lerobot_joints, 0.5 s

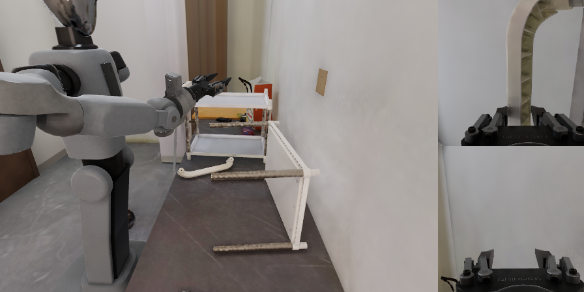R joints -150 -31 99 126 90 29 7, 475 23 517, 56 79 24, 83 -54 -15, 58. L joints 135 -71 -66 -115 42 -13 -59, 247 530 387, 81 21 55, 57 -2 -82, 32. Camera 514 -856 646, -5 91 -41, 100 6 0
{"right_j1.pos": -150.5, "right_j2.pos": -30.7, "right_j3.pos": 98.9, "right_j4.pos": 125.9, "right_j5.pos": 89.7, "right_j6.pos": 28.5, "right_j7.pos": 6.7, "right_grip.pos": 57, "left_j1.pos": 134.8, "left_j2.pos": -70.7, "left_j3.pos": -65.7, "left_j4.pos": -114.9, "left_j5.pos": 41.8, "left_j6.pos": -13.1, "left_j7.pos": -58.9, "left_grip.pos": 32}

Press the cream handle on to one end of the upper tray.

{"right_j1.pos": -150.5, "right_j2.pos": -30.7, "right_j3.pos": 98.9, "right_j4.pos": 125.9, "right_j5.pos": 89.7, "right_j6.pos": 28.5, "right_j7.pos": 6.7, "right_grip.pos": 57, "left_j1.pos": 134.5, "left_j2.pos": -69.5, "left_j3.pos": -63.8, "left_j4.pos": -113.2, "left_j5.pos": 42.3, "left_j6.pos": -12.3, "left_j7.pos": -60.6, "left_grip.pos": 0}
